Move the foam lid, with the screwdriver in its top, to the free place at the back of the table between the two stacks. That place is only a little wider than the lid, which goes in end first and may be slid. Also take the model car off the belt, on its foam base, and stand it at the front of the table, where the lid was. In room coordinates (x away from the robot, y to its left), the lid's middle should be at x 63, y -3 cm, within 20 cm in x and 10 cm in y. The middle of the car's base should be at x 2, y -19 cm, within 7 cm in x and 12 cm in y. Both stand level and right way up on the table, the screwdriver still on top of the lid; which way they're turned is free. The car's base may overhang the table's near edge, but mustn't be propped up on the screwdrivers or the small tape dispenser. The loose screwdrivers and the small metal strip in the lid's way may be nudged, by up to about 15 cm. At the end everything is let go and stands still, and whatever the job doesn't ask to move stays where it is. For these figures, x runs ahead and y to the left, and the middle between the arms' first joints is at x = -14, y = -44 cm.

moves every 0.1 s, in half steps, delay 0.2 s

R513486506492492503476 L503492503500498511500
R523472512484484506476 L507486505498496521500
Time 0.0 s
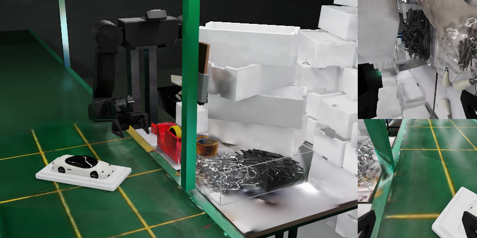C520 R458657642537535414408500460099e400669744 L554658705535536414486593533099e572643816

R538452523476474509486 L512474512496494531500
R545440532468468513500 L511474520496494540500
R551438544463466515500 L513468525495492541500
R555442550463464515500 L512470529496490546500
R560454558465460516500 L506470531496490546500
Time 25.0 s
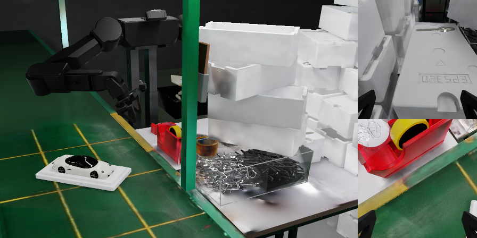C520 R458649670552585496487504401099e357606689 L601650721546533418413501451099e553649832

L480500517
L481502518499504502500
L481502518
L481502518
L486500513
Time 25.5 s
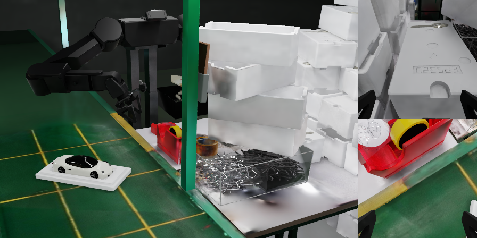C520 R458649670552585496487504401099e357606689 L597651724543534416411501455099e551647837

L491500511
L493502510
L493502510
L492502509
L492502509
L493502506
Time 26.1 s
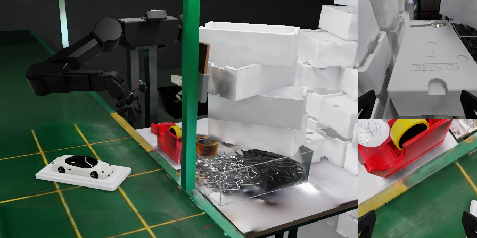C520 R458649670552585496487504401099e357606689 L596650725542534416410501455099e550646838

L496502505
hold
hold
hold
hold
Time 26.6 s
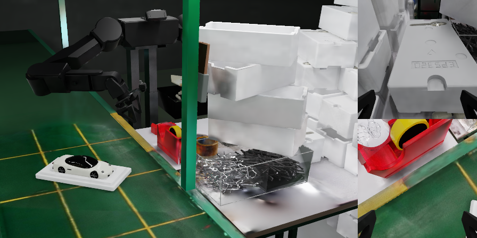C520 R458649670552585496487504401099e356606690 L595651726542534416411500455099e549647839

hold
R481502488499502502500 L490516498499502502500
R462506477500504504500 L481534498
R434512456501508507500 L475562498499500506500
R421518446501510509500 L467578495501502509500
R407524438500512511500 L471592492502500510500
R400526438502512510500 L476594490503500508500
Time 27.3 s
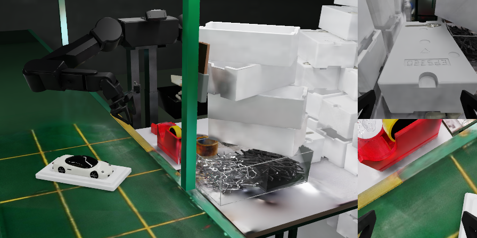C520 R451649665551586495486503401099e353601692 L591654725541530414410497457099e545648839

R396530438504514511500 L485586485503502508500
R396536438503514512500 L496576483
R397538441503512512500 L510552476
R397540441502512512500 L513534464
R394542437502514512500 L512510468
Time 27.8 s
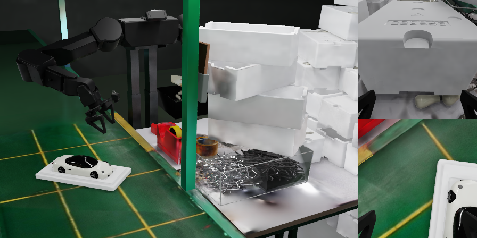C520 R430653650545589492479502402099e346592697 L587673724538533414410492457099e540652838

R393542439503514512500 L505504483
R404540446503512512500 L501504492
R418536454502510510500 L501504492
R440526463501508507500 L501504492
R455524472502506505500 L501504492
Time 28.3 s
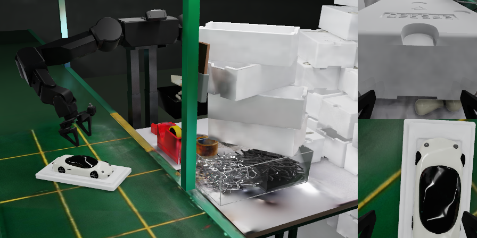C520 R407660636538592489472500404099e345591698 L588675721538533414410492457099e541653834

R479520489 L501502492
R493514497 L501498492
R500510504 L502498496
R502510505
R502510505
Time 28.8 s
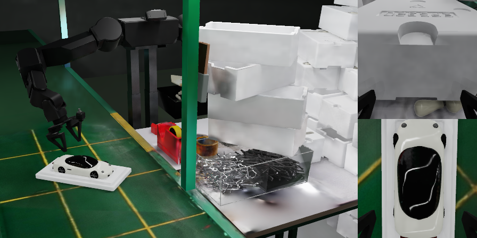C520 R399663631536592487468500405099e346591697 L588675720538533414410492457099e542654833

R502510505
R503508503
R501504503
hold
hold
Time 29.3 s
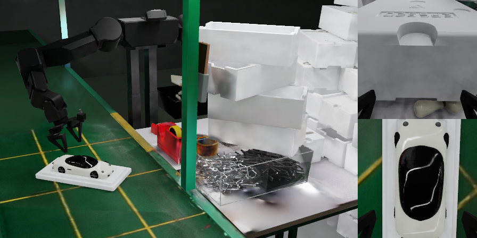C520 R400664631536593488469500405099e346591697 L588675720538533414410492457099e542654833

hold
L502500494
L505500489
L506498485
L508500486
L507502488
L507502488
